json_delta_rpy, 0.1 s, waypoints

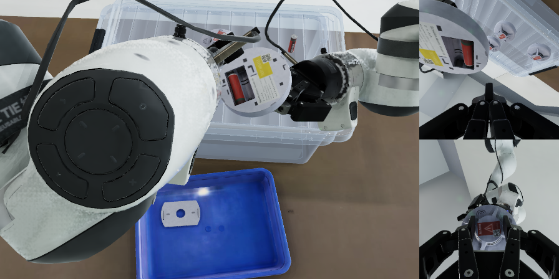R 333 -26 461, -56 70 45, -75 -66 9, 45. L 341 53 510, 73 -6 -68, -35 82 -45, 0. Camera 1 13 910, 50 4 -87, 7 -100 -1

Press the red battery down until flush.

{"right": {"position": {"x": 6.2, "y": -1.0, "z": -8.4}, "rotation": {"roll": -0.7, "pitch": 0.7, "yaw": -0.7}, "grip": 0.06}, "left": {"position": {"x": -27.1, "y": 47.3, "z": -32.5}, "rotation": {"roll": -9.2, "pitch": 5.6, "yaw": 3.2}}}
